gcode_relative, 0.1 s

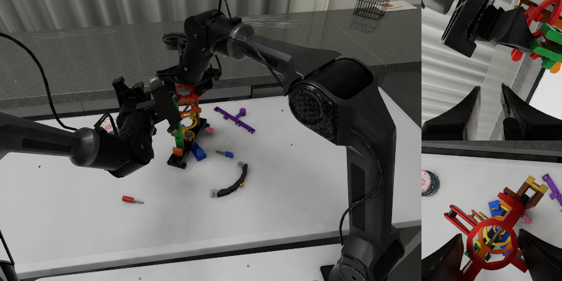R 417 -4 180, 35 25 -90, 22 -96 -18, 59. L 392 89 212, 99 -8 -7, -10 -32 -94, 24. Camera -172 -31 582, 72 -4 -70, -9 -99 -4

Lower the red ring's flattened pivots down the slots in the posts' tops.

T1 G91 G1 X0.0 Y0.0 Z0.0 A0.0 B0.0 C0.0 S59.2
T2 G91 G1 X0.0 Y0.0 Z0.0 A0.0 B0.0 C0.0 S25.2
